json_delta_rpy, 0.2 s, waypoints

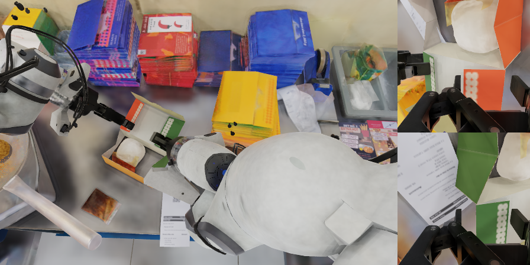R 417 98 62, 44 40 -80, 25 80 54, 66. L 476 224 69, -13 -67 -73, 48 60 -64, 66. Camera 152 3 753, 41 1 -91, 4 -100 1

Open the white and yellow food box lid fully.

{"right": {"position": {"x": -3.0, "y": 2.4, "z": 13.6}, "rotation": {"roll": 2.1, "pitch": -0.1, "yaw": 0.9}, "grip": 0.75}, "left": {"position": {"x": -0.2, "y": -4.0, "z": 7.7}, "rotation": {"roll": -1.0, "pitch": 0.5, "yaw": -1.1}}}
